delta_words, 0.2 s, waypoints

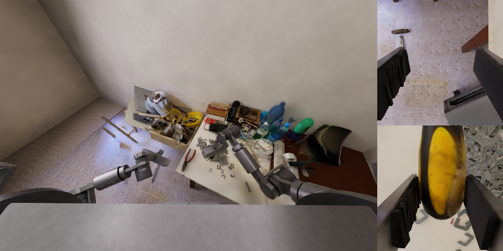R 170 876 437, -4 99 11, 93 -1 38, 33. L -178 837 399, 18 91 38, 90 0 -43, 51. Base. Camera 952, 0 77 64, 100 0 0

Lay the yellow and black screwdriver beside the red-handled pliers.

R left 31 up 1 near 21 cw 10 close 33 L right 0 tipaway 0 close 1 B500500500
